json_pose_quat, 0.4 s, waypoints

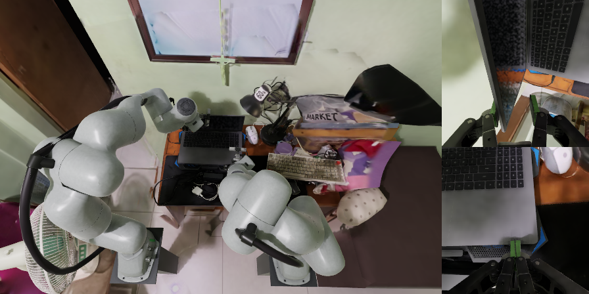R 396 -104 55, 58 -1 -81, -3 -100 -1, 0. L 576 157 230, 50 16 -85, -87 4 -50, 50. Camera -153 -41 1170, 51 1 -86, 2 -100 -1
{"right": {"position": [0.396, -0.104, 0.055], "rotation": [0.001, 0.952, -0.017, 0.305], "gripper": 0.000}, "left": {"position": [0.576, 0.157, 0.230], "rotation": [0.241, -0.681, 0.680, -0.124], "gripper": 0.050}}

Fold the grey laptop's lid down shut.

{"right": {"position": [0.400, -0.102, 0.054], "rotation": [0.005, 0.952, -0.016, 0.305]}, "left": {"position": [0.507, 0.162, 0.191], "rotation": [0.240, -0.682, 0.678, -0.130]}}
